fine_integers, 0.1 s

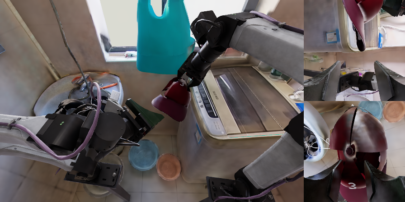R 316 -56 705, 40 26 -88, -37 -83 -41, 39. L 123 40 693, 82 -49 -29, 2 -48 87, 60. Camera -107 5 1034, 68 11 -73, 13 -99 -3
31602,-5639,70505,-26662,6422,-4743,3894,12345,3998,69264,18977,6007,9754,6015

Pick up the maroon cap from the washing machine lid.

30506,-5320,69559,-26697,7283,-4279,0,12241,3656,69075,18055,6659,9975,6016
